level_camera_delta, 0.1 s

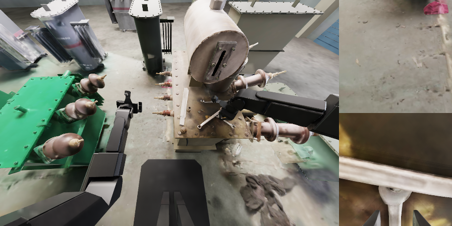R 305 480 253, 0 100 0, 67 0 74, 25. L -250 523 383, -11 55 83, 99 16 3, 99. Base. Camera 497, 1 86 51, 100 -1 0

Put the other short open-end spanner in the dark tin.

R500501500500500500501 B500500500
